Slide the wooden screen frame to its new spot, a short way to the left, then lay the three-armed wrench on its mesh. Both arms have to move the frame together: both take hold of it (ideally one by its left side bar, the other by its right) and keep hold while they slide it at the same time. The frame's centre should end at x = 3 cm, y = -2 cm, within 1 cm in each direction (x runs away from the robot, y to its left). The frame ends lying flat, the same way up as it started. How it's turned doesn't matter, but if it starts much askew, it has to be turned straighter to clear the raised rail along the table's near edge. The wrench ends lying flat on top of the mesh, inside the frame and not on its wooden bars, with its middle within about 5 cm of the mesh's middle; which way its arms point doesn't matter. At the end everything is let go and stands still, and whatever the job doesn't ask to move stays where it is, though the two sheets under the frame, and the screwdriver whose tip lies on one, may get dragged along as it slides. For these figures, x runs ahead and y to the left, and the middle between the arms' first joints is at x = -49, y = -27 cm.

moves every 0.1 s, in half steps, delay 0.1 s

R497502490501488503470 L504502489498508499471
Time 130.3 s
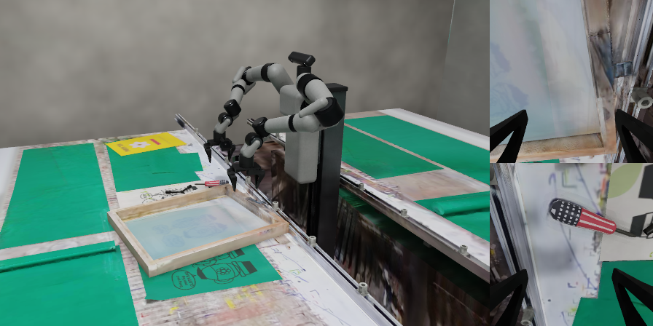C520 R470677741498600499406498466090e504590810 L500676655497600499594503534089e571590622

R499506478501476503470 L507504479497518501471
R503510469502466501484 L515508465496524501484
R503510463502460501500 L515506457493526502500
R498510463502458501500e483488475 L514506454491528501500e528462512
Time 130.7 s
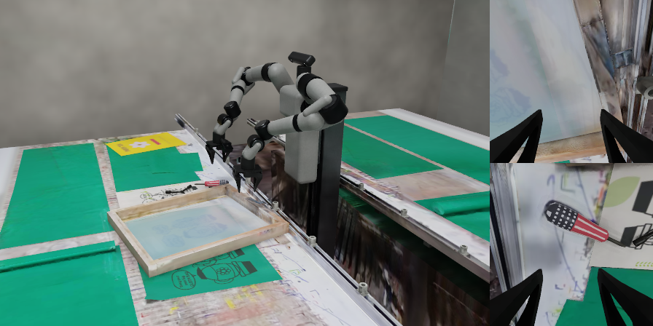C520 R469678737495600500413495451059e502590808 L501678652496600499598504520059e574587622

R498510463503458503500e482486472 L515506457491528501500e524462515
R493504461502460505500 L506500453492528504500
R495502456500458506500 L503498456494530506500
R498508463503458503500 L510504455492528504500
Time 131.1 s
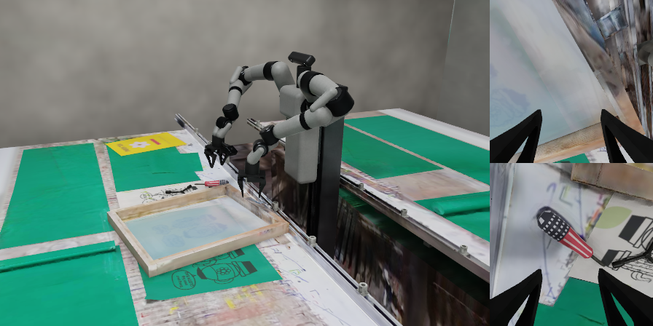C520 R467680730491600499431494428059e499589804 L505680645496600496600504498060e579582624

R501512466504458501500 L511504457492528504500
R500512464504460501500 L515508459493530502500
R499510466503460503500 L517508459495530502500
R500510464505458504500 L515508459495528502500
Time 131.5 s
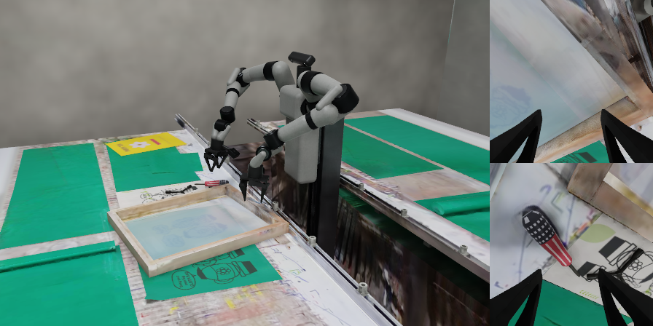C520 R465681723489599498454493411059e496590801 L507681637493600493597505476060e583579625

R498510465505458504500 L514508460493528502500
R498510463503458503500 L514508460493528502500
R500510464503460503500 L513508462495528502500
R495506460502460505500 L514508460496528501500
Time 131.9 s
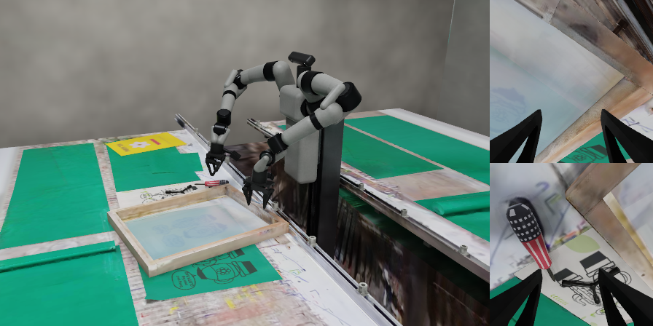C520 R465684717487599497482495402059e493592796 L511683629491599491590505456060e585578626

R496506458502458505500 L514508460496530501500
R496506458501458504500 L508504458494530504500
R496506456499458504500 L510504459494530504500
R496506456499458504500 L512506462493530502500
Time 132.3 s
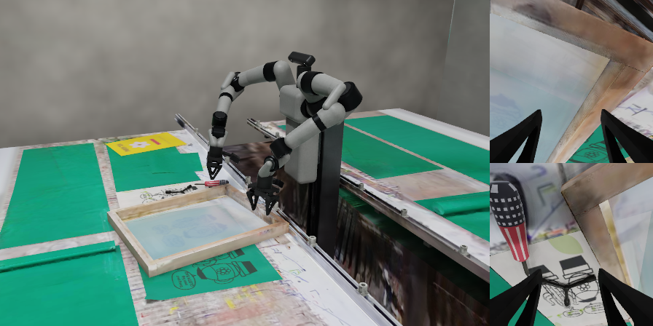C520 R463685711484599496510497401059e490594791 L514686622488599491578503437060e586578626

R498506457499460504500 L511506464493526502500
R501504468499474504500 L504502478497516501500
R503502473499480502500 L502500482499514502500
R502502475499478502500 L501500479497516503500
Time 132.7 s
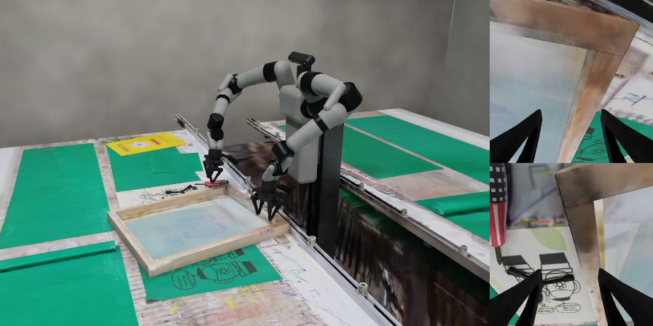C520 R462687705482598493532499405059e487596786 L516687616486598490567502426060e586578626

R501502473499478502500 L504502478497514501500
R502502475497482501500 L503502486498512499500
R502500482498486499500 L500498489497508501500
R503502484498488499500 L498498493499508502500
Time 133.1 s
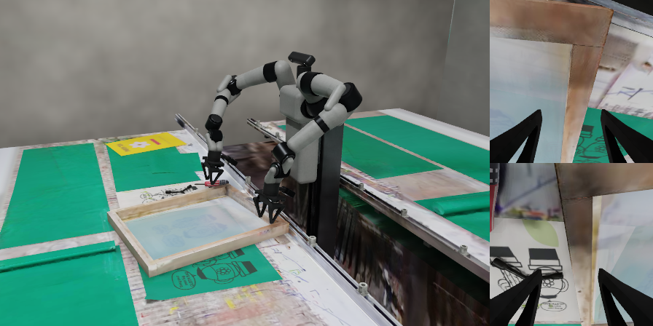C520 R461687702482598491543500410059e486597783 L518688613485598489560500420060e586579625

R502502484498488499500 L499500491499510502500
R505502480498486499500 L500500487499510502500
R504502482500486500500 L500498489499508502500
R507502486500490500500 L499498491499506502500
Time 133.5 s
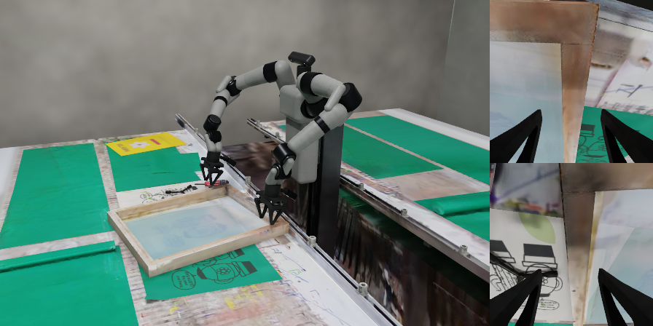C520 R460688700482598490549500413059e485597781 L519688611484598490555500417060e585579625

R507500487498494499500 L498498495
R505498491 L497496497
R506498494 L496496499
R505498493 L496496499
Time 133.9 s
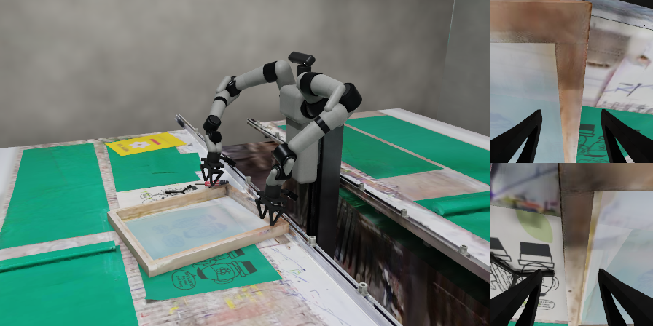C520 R460688699481598490552501414059e485597780 L519689610484598490554500416060e585579625

R506498494 L494496498
R506500494 L494496498
R506500494 L494496498
R506500494 L496496499
R506500494 L496496499
R506500494 L496496499
R504500495 L496498499
R504500495
L496498499
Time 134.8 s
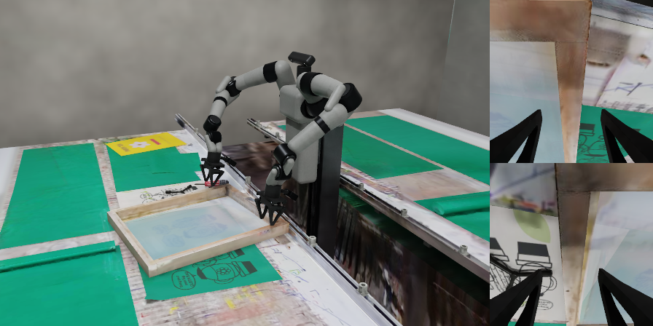C520 R461688699482598489552500415059e485597780 L519689610483598490554500416060e585579625

L498496499
L498498499
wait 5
R501520503 L497518501
R502538505 L496538501
R503554503 L495556502
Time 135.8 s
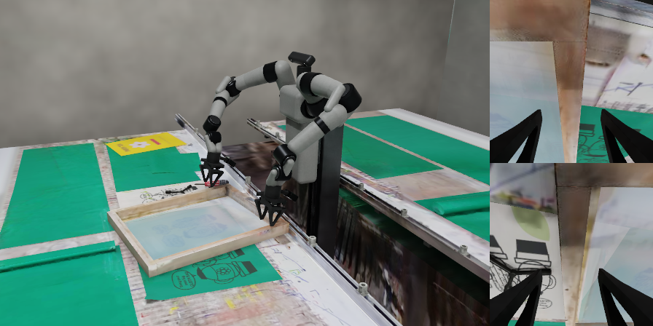C520 R460689698481597488553500415059e485598779 L518690610483598489554500416060e585580625

R509568503501504498500 L496562505500502500500
R507554498 L501550504
R505536498 L502536505
R503516497498502499460 L499516502500500500460
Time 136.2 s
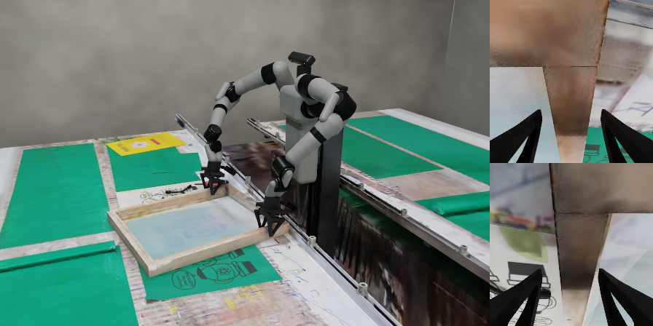C520 R460699699481598490553501415059e484604778 L518700610483598489553500415060e581586623

R501508498498502499460 L499506502500500500460
R503504499498502499465 L499504502500500500465
R501506504500502500483 L502502501500500500484
R499504504500502500483 L502502501500500500484
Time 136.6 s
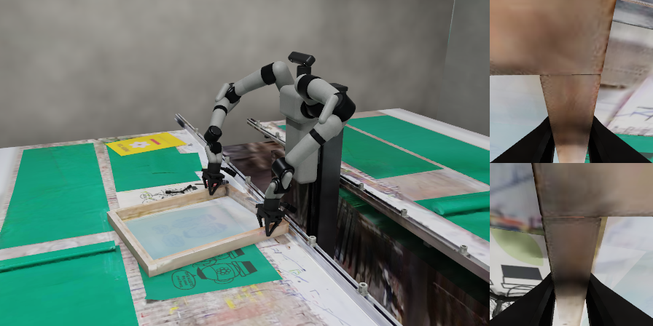C520 R461700698482598488553500415028e484605777 L518701610483598490553500415028e580587623

R499504502500502500483 L502502501500500500484
R506504494500504500490 L498502487500502500490
R509504486500508500490 L493502472500506500490
R526504473502512501490 L495502449498510499490
R542506466502516501490 L501504437498512499490
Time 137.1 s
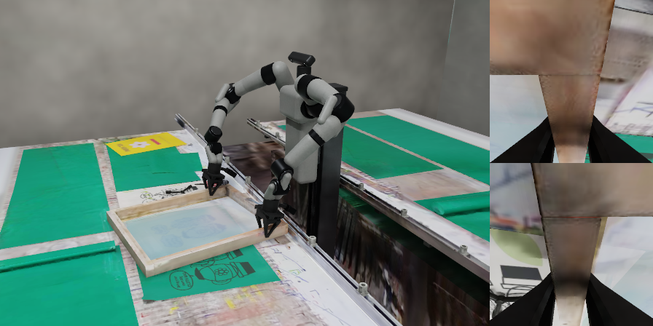C520 R461700697481598489550500414028e484605776 L516701607482598491550501413028e579587622

R555506460502516501490 L511504434499514497490
R555506464500514500490 L514504441499512497490
R540506478501510498490 L513504462497508497490
R536506483501508498490 L512504472499506497490
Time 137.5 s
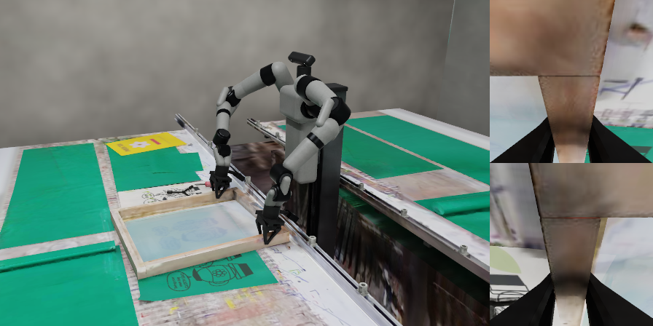C520 R469700690479597490542500409028e484609774 L516701596480598493542502409028e576590621

R536506483501508498490 L510504472499506497490
R538504482501508498490 L514504471499506497490
R534504487501508498490 L512504477499506497490
R530506487501506496490 L512504479
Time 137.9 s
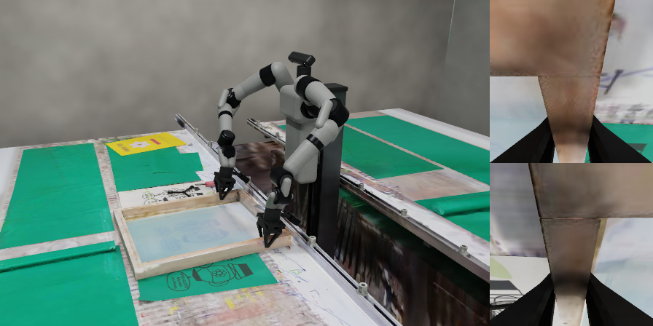C520 R473700686478597491538500408028e484610772 L516701591480598493538502408028e575591621

R522506493 L510504489
R521504495 L510504491499502497490
R522504493501504498490 L508504488
R524504492 L509502486499502497490
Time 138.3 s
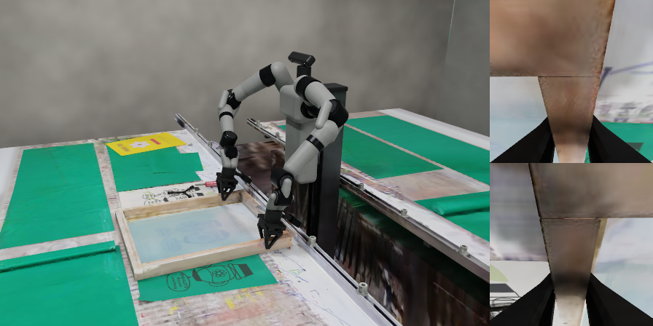C520 R475700685478597492537500407028e484611771 L517701589480598494537502407028e574592621

R524504492501504498490 L510504489499502497490
R524504494 L510504489499502497490
R521504495501504498490 L510502491
R518504498 L508502494
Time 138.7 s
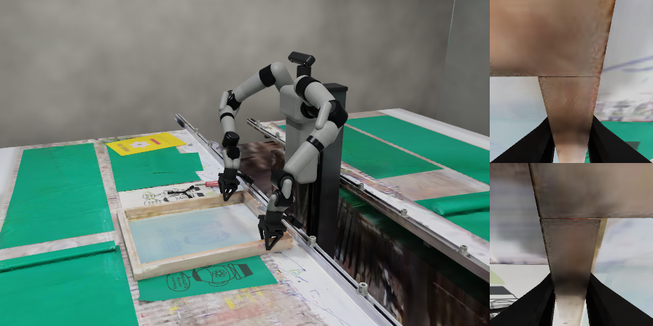C520 R477700684478597492535500406028e484612770 L517701587480598494535501406028e574593621

R515504499 L508504496
R513504498 L508504496
R513504500 L507502498
R513504500 L507502498
R513504500 L507502498
R513504500 L507504498
R511504500 L507502498
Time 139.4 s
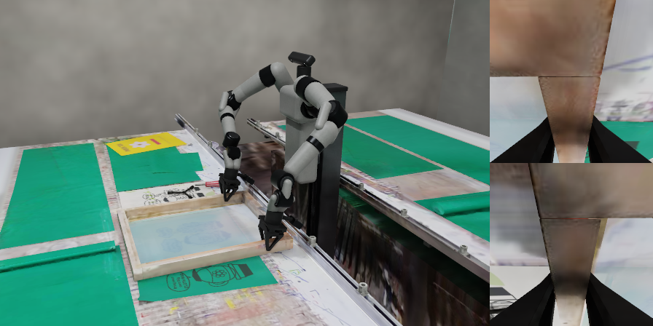C520 R478700683478597492535500406028e484613770 L517701586480598494535501406028e574593621

R511504500 L507504498
R508504501 L506504500
R508502501 L506502500
R508502501 L506502500
R508502501 L506504500
R508504501 L506502500
R506504500 L506504500
R506504500 L506502500
R508502501 L506504500
R508504501 L506502500
R508504501 L506502500
R506504500 L506504500
R506504500 L506504500
R508504501 L506502500
R508504501 L506502500
R506504500 L506504500
R506502500 L506502500
R508504501501500498523 L506504500501500498524
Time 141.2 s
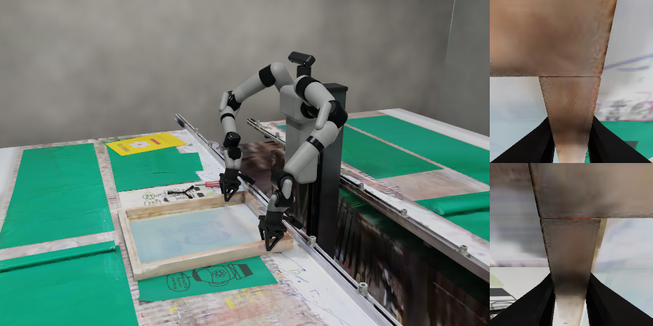C520 R478700683478597492534500406028e484613770 L517701586480598493535501406028e573593621

R506502500501502498523 L506502500501500498524
R506502500501500498518 L506502500501500498519
hold
R497498503
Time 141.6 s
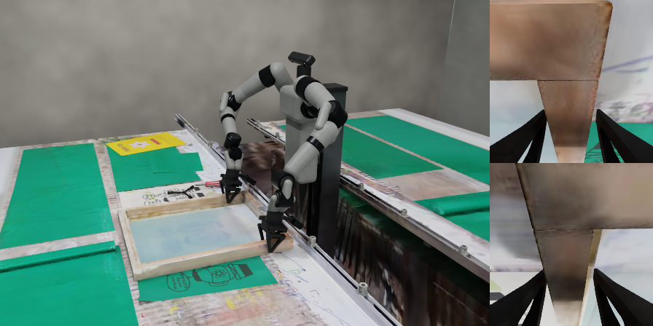C520 R480701683479597492534499406049e484614770 L518702586480598494535501406050e574593621

R497498503
R497498503
R499486504 L502482501
R497474503 L502462501
R496466505 L497442497
R487460508 L495436496
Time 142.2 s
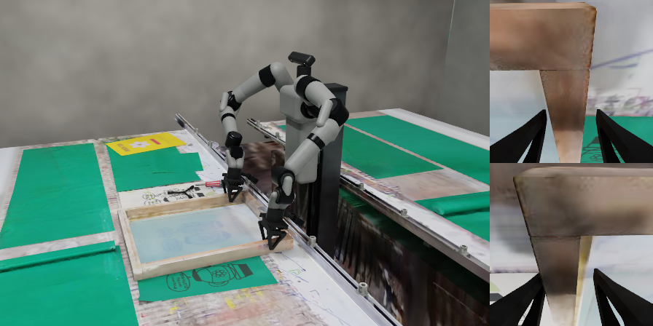C520 R482699682481598491535498406049e484613770 L518697585481598493535500406050e575590621

R487458506500512500500 L499438502
R489458507497520497500 L501438503
R483462511496532494491 L501450503
R478464515494536494491 L499462502
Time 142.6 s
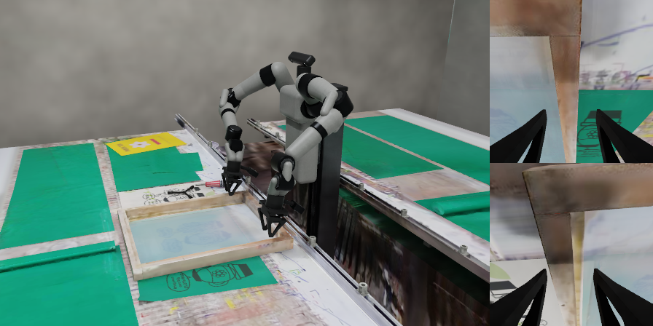C520 R482691682483598490526495404047e484610773 L518685585481598493535500406050e578584622

R472470520492538493494 L500482506
R470478525493538491500 L500494506
R465490528493538491500 L500500506
R465498528493538491500 L500500506
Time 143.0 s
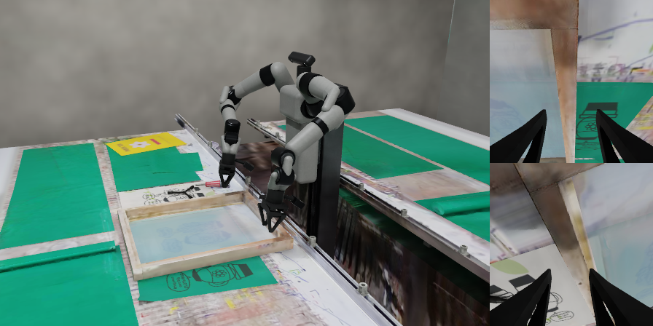C520 R477685685485598488500488401040e485608778 L518682584481598492535499406050e580582623

R467504527491538490500 L501500504
R465502521488538492500 L501500504
R465504521488538492500 L501500504
R465504521488538492500 L501500504
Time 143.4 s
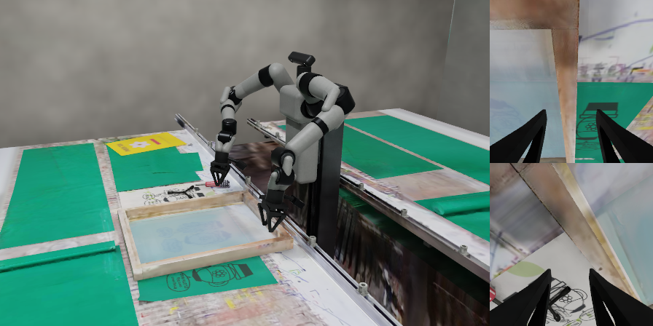C520 R471685690488598485474483405040e486610784 L518682585481598492535500406050e580582623

R466504524488536492500 L501500504
R466504524488536492500 L501500504
R464504523488538492500
R464504523488538492500
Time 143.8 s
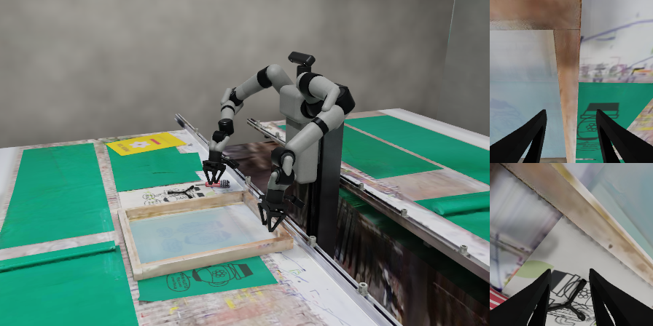C520 R464686694491598480449478417040e488613788 L518682585481598493535500406050e580582623

R466504524490538492500
R466504524491538490500
R467504522488538492500
R464504523490538492500
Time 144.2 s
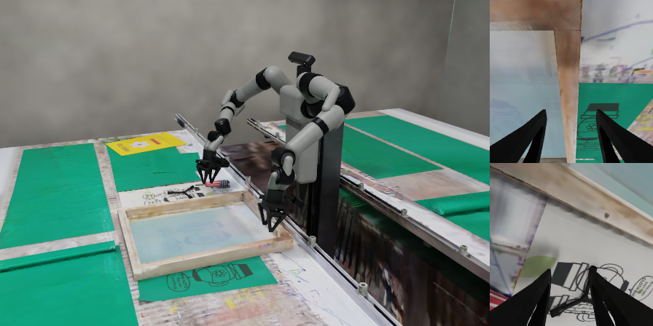C520 R458687697491597475428477435040e490616791 L518682585481598493535500406050e580582623

R465508526490536492500
R464504523490536492500 Le508506496
R465506526490538492500 Le508506496
R466504524490538492500 L506504496
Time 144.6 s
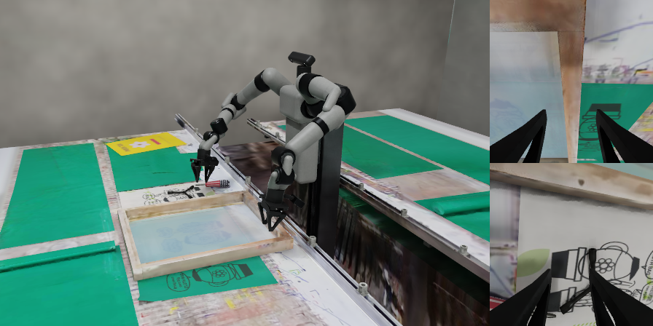C520 R451687702491595470412478458040e491620794 L517681586480598494535501406050e580582623

R468506525490538492500 L506504496
R465506526490538492500 L501502496
R468506525490536492500
R468508525490536492500
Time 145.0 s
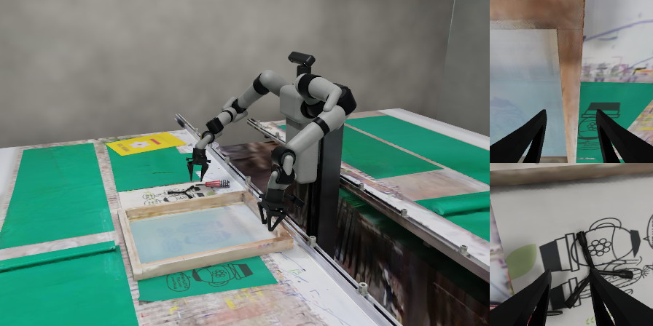C520 R445688706488593466403482484040e493625795 L518681586480598494535501406050e581582623

R469508523490536492500
R470508519491536490500
R470510519491538490500
R470512519490536492500
